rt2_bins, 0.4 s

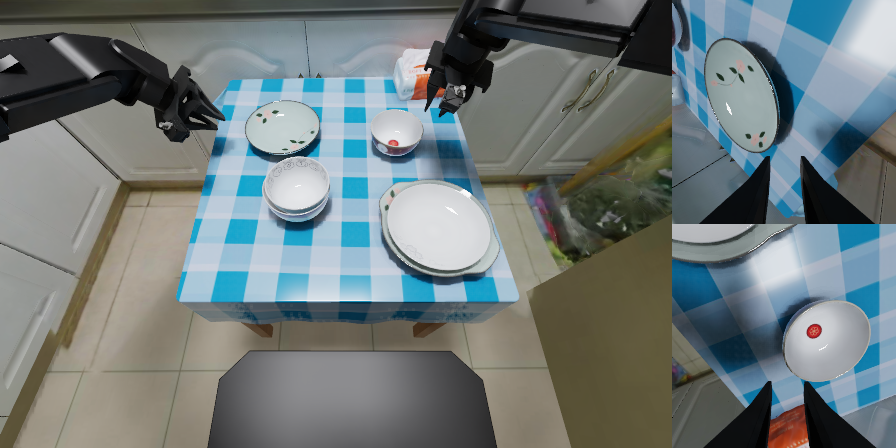R 668 -150 117, 6 17 -98, 33 93 18, 25. L 683 268 77, 22 -57 -79, -30 73 -61, 23. Base. Camera 218 26 489, 49 1 -87, 0 -100 -1

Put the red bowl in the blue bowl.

0 128 127 124 128 128 127 191 130 124 123 128 128 128 190 128 128 128
